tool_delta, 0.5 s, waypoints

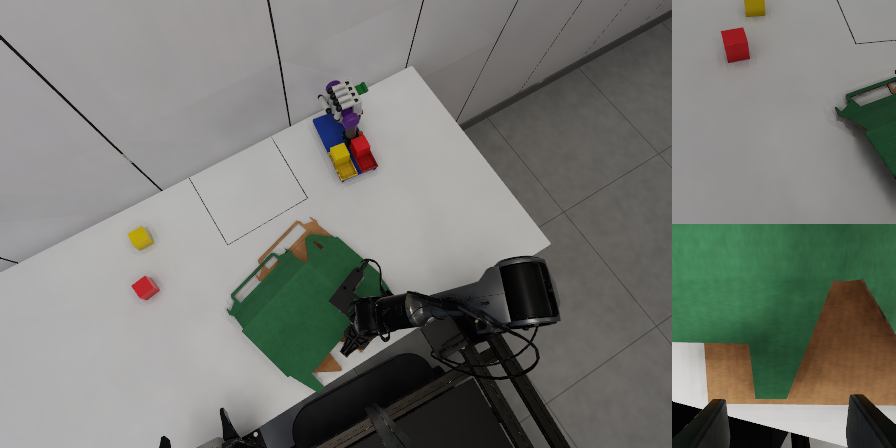R 67 957 74, 2 100 1, 64 -1 77, 50. L -246 791 -119, -37 54 76, 91 3 42, 100. Camera 1038, 0 95 31, 100 0 0

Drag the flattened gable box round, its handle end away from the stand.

R502495547502502501494 L500500500
